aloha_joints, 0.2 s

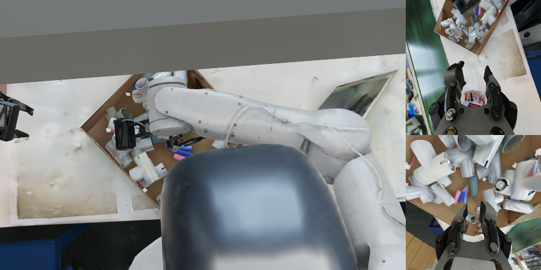R joints -20 -91 3 -71 -32 -18 82, 354 90 91, 0 5 -100, 100 5 0, 28. L joints -46 -31 82 -78 84 -27 64, 369 383 234, 0 -67 -74, -91 30 -28, 42. Camera 126 32 1257, 18 -1 -98, -8 -100 0
[-0.806, -0.533, 1.437, -1.356, 1.459, -0.475, 1.123, 0.35, -0.357, -1.589, 0.050, -1.238, -0.554, -0.320, 1.432, 0.23]

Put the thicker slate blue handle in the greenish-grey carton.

[-0.806, -0.534, 1.437, -1.356, 1.459, -0.475, 1.123, 0.35, -0.308, -1.628, -0.020, -1.184, -0.512, -0.329, 1.402, 0.23]
